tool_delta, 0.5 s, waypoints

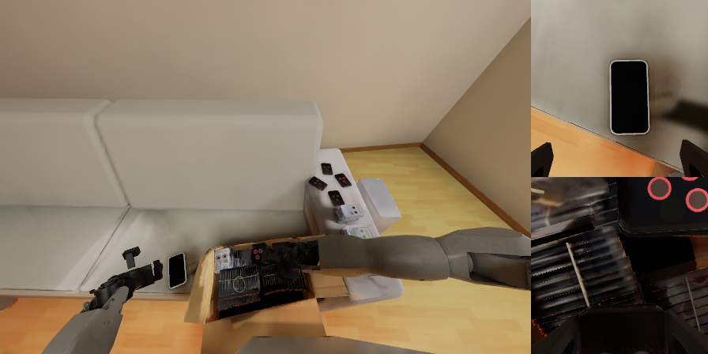R 56 747 174, -34 94 6, 16 -1 99, 60. L -456 737 154, -18 87 46, 93 0 36, 89. Base. Camera 971, 0 75 66, 100 0 0

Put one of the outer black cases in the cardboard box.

R499498501499499501467 B500500500
